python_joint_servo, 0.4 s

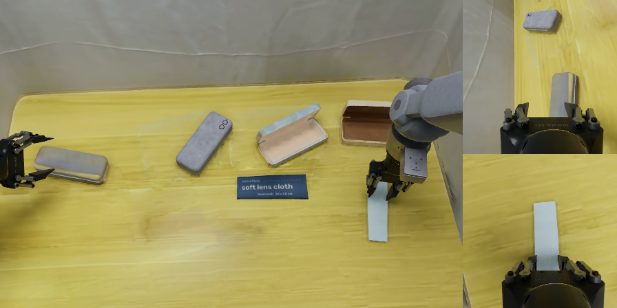R joints 44 47 -144 85 -11 29 -16, 380 -451 17, -8 5 -100, 50 87 0, 36. L joints 8 -42 42 -65 3 -22 41, 664 181 124, 39 -59 -71, -70 30 -64, 64. Camera 90 0 1012, 44 -16 -88, -35 -94 0
right.servo_j([0.776, 0.815, -2.511, 1.483, -0.184, 0.504, -0.286])
right.gripper.move(0.036)
left.servo_j([0.143, -0.739, 0.734, -1.136, 0.059, -0.383, 0.719])
left.gripper.move(0.064)

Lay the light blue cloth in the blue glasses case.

right.servo_j([0.942, 0.802, -2.526, 1.542, 0.083, 0.471, -0.434])
right.gripper.move(0.024)
